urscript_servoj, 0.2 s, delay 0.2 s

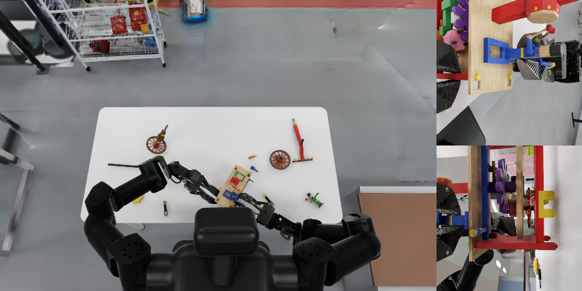R joints -42 -58 115 -94 152 60 18, 280 -56 135, 49 87 4, -87 49 0, 13. L joints -50 45 -85 -86 29 -16 -61, 285 17 62, -43 -75 -50, -87 49 0, 8. Camera 29 1 1346, 37 1 -93, 1 -100 -1
servoj([-0.7417, -1.0171, 2.0075, -1.6337, 2.6564, 1.0433, 0.3180]) # right
rq_move(220) # right
servoj([-0.8790, 0.7898, -1.4792, -1.4981, 0.5003, -0.2743, -1.0715]) # left
rq_move(233) # left

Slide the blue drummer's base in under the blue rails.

servoj([-0.7489, -0.9974, 2.0023, -1.6409, 2.6475, 1.0180, 0.3241]) # right
rq_move(255) # right
rq_move(255) # left
